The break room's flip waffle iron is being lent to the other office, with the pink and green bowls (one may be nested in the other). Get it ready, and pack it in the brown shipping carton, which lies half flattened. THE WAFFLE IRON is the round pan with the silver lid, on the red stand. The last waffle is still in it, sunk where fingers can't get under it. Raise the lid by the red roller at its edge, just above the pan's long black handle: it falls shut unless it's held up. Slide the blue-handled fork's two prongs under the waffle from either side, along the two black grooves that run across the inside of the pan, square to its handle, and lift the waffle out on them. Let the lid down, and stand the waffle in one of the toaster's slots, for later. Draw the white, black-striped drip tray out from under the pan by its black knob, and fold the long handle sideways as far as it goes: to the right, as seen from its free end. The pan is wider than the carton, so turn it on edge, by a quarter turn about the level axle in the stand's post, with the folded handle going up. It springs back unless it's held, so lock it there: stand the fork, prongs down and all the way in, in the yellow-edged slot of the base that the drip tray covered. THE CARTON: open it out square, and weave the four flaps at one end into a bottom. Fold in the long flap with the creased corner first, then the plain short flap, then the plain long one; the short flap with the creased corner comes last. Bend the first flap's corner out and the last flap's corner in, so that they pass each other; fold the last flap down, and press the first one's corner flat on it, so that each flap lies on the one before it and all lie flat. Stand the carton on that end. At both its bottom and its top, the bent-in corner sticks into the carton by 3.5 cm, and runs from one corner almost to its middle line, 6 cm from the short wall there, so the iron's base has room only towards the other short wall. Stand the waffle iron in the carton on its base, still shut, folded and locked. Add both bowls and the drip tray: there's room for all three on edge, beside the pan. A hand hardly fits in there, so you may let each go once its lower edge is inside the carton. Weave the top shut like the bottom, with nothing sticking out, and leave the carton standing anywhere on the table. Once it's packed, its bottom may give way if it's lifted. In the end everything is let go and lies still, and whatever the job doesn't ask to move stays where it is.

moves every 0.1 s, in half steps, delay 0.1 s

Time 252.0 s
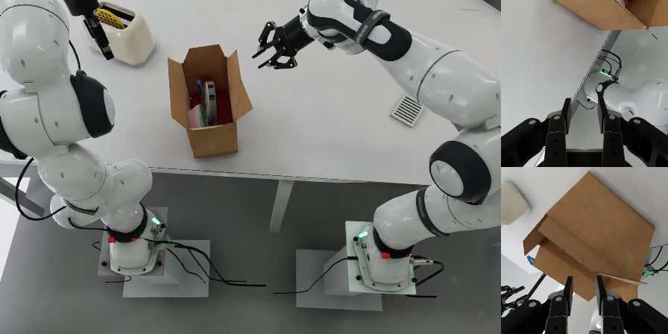C566 R508716425429570493552545427028e607650325 L406712424526586455546449427033e412652341

R604506497493494488500
R612508500493494486500
R596504497493494488500
R598502499493494488500
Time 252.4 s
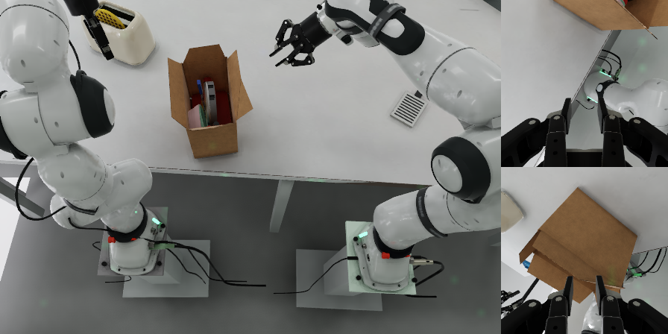C566 R520717427431572490555542428028e609650325 L406712424526586455546449427033e412652341

R600502501493494488500
R610502504493492488500
R594500503494494490500
R596500505493494488500
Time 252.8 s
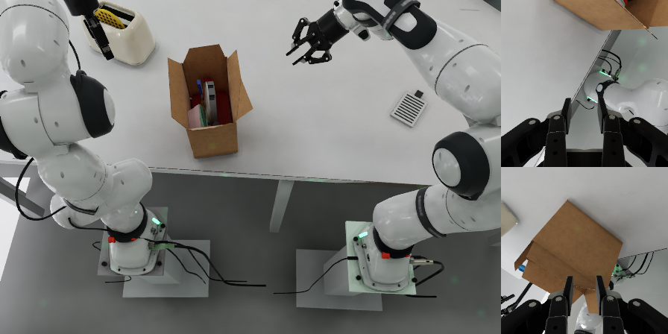C566 R532717430434574487558540428028e610650325 L406712424526586455546449427033e412652341

R598502507491494488500
R607506511491492486500
R591506509491494488500
R593508513491494488500
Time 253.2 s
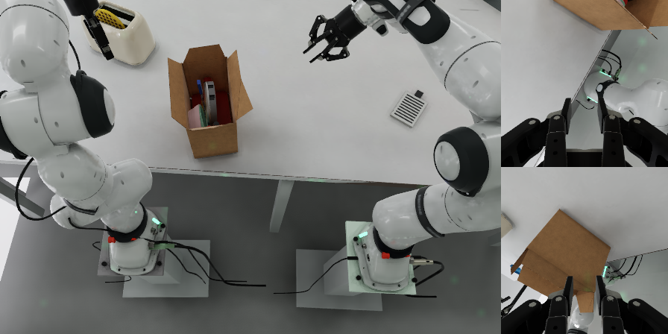C566 R544717431436575485560537429028e611650326 L406712424526586455546449427033e412652341

R597512515489492487500
R607512517489492487500
R591510515489492489500
R595510517489494489500
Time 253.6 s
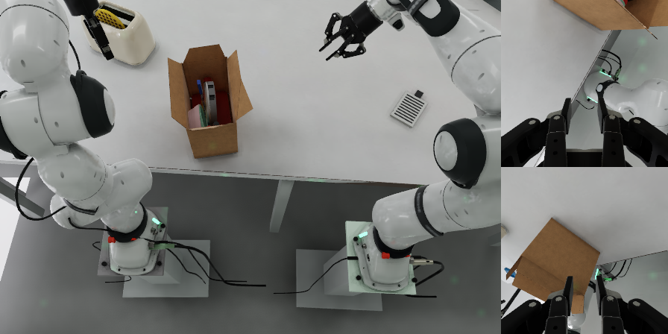C566 R556717434438577483562534430028e612650328 L406712424526586455546449427033e412652341

R599512515489492487500
R609512517489492487500
R593510511489494489500
R595514513489494489500
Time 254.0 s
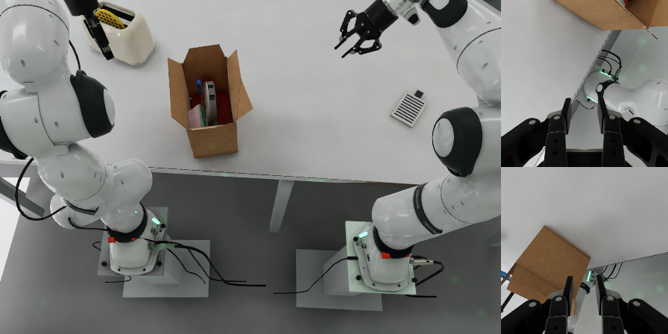C566 R567718437441578480565532431028e612650333 L406712424526586455546449427033e412652341

R601518513487494487500
R611522514487492485500
R595518511487494487500
R595526511487494487500
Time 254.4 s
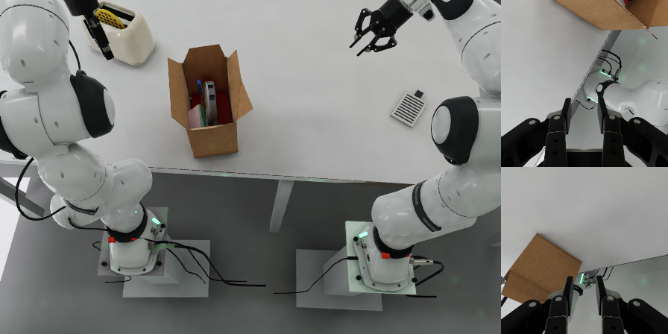C566 R579720440443579477567529432028e613651338 L406712424526586455546449427033e412652341

R597532511487494487500
R605538511487492487500
R590532507489494489500
R592538507487494489500
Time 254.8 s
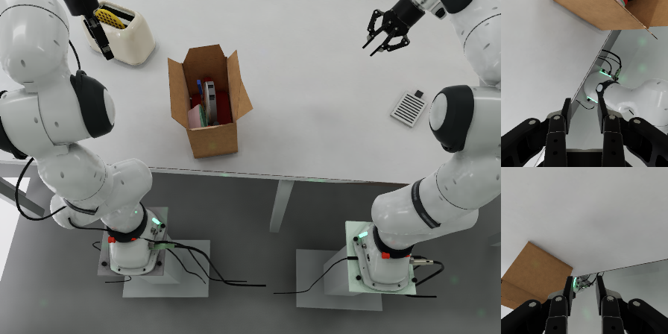C566 R589724443446580475570526433028e614653344 L406712424526586455546449427033e412652341

R594542505487494487500
R600548505487494487500
R586540502487494487500
R588540504487494487500
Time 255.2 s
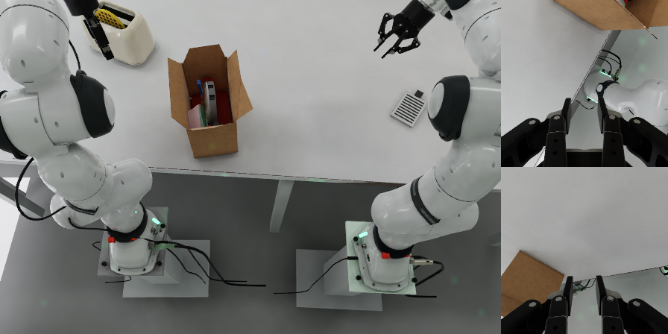C566 R600730446449581473572523434028e615654350 L406712424526586455546449427033e412652341

R592542503487494487500
R600546505487494487500
R586538502487496489500
R588540502485496489500
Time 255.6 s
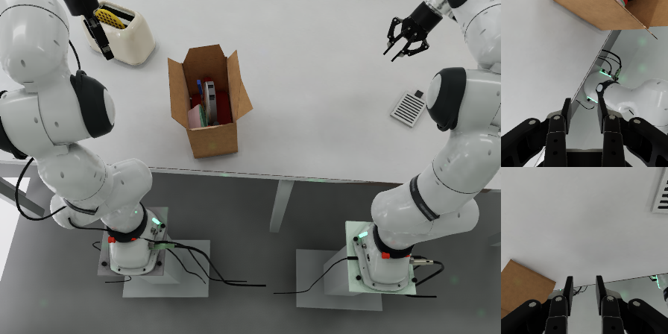C566 R610736448451582470573520435028e617657356 L406712424526586455546449427033e412652341

R592542501485494487500
R600546503485494485500
R586538500487494487500
R588540502487494487500
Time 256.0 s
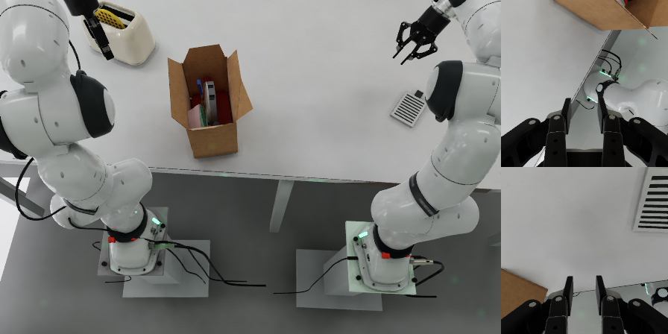C566 R620743451454583468575517436028e619660362 L406712424526586455546449427033e412652341

R592540501485494487500
R600544503485494487500
R588534500485496489500
R590538499485496487500
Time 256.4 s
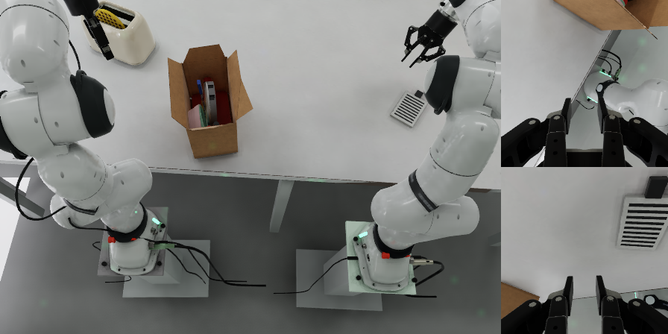C566 R629749453456583466577515437028e621664368 L406712424526586455546449427033e412652341

R594540501485494487500
R600542503485494485500
R586532500485494487500
R588536500485494487500
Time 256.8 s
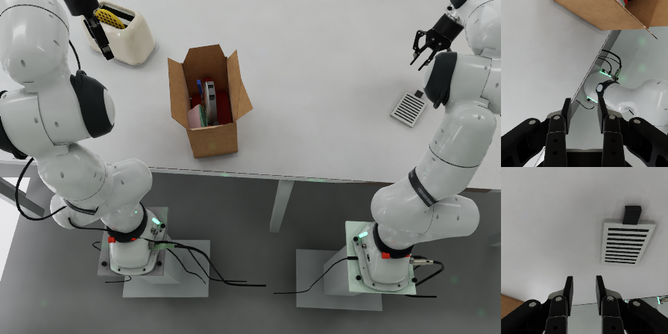C566 R640756455459584464578512439028e624670375 L406712424526586455546449427033e412652341

R592538499485494487500
R598542499485494485500
R582532496485496487500
R570536488485496487500
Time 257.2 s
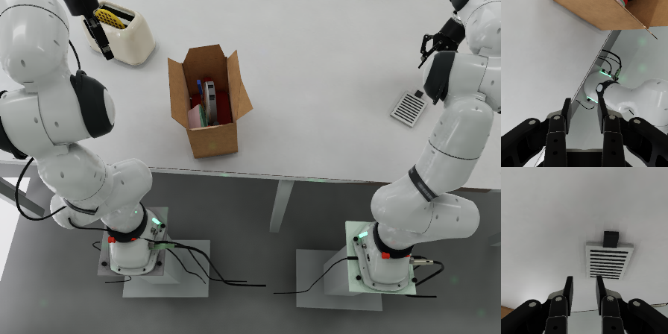C566 R649763458461584462579510440028e627676380 L406712424526586455546449427033e412652341

R557538483485496487500
R549538478487496487500
R543530480487496487500
R535526478491496486500
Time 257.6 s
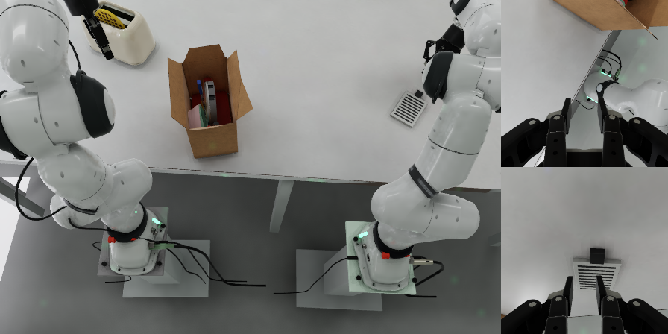C566 R654769458462583459580507441028e630680384 L406712424526586455546449427033e412652341

R529522477491498488500
R523518475493498488500
R521518471491498488500
R518518469491498488500
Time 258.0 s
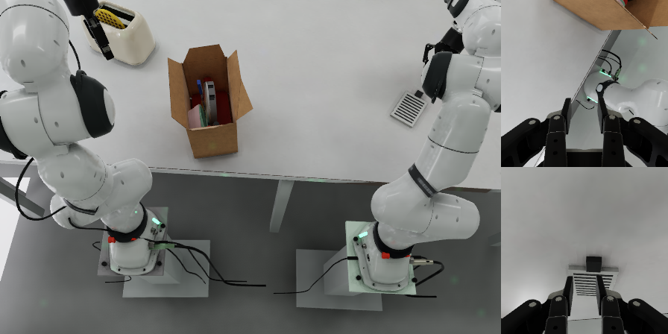C566 R655773457463583459580507441028e630681385 L406712424526586455546449427033e412652341

R514516469491498488500
R514516469493498488500
R515512471493498488500
R515504471493498488500
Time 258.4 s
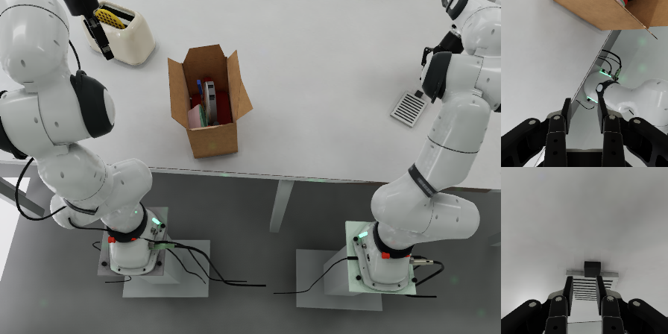C566 R655776456463583459580506441028e630681385 L406712424526586455546449427033e412652341

R515498473493498488500
R517494475493498488500
R517492475493498488500
R517492475493498488500
R517492475493498488500
R517492475493498488500
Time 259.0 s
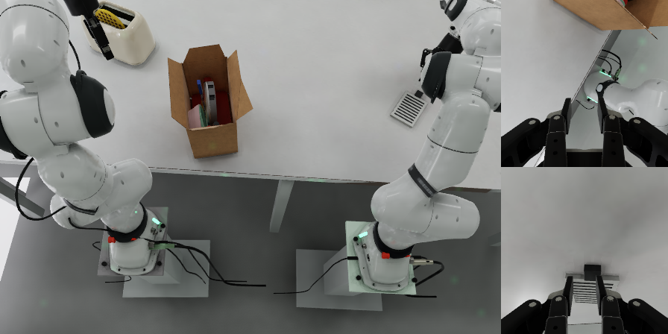C566 R655777456463583458581506441028e629681385 L406712424526586455546449427033e412652341

R513492477494500490500
R507492484496500492500
R503492490
R502496494
